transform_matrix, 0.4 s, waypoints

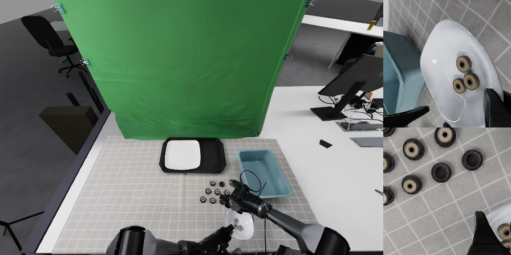R 205 -156 114, 14 -9 -99, -46 -89 2, 29. L 106 -123 83, 40 -63 -66, -37 55 -75, 3. Camera -48 33 923, 69 1 -72, 0 -100 -2
right matrix: 0.878 -0.457 0.140 0.205 -0.448 -0.889 -0.092 -0.156 0.167 0.018 -0.986 0.114; gripper: 0.029
left matrix: -0.839 -0.373 0.397 0.106 -0.544 0.550 -0.634 -0.123 0.018 -0.748 -0.664 0.083; gripper: 0.003

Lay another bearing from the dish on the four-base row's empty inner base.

right matrix: 0.950 -0.258 0.173 0.162 -0.251 -0.966 -0.062 -0.173 0.183 0.016 -0.983 0.112; gripper: 0.028
left gripper: 0.000
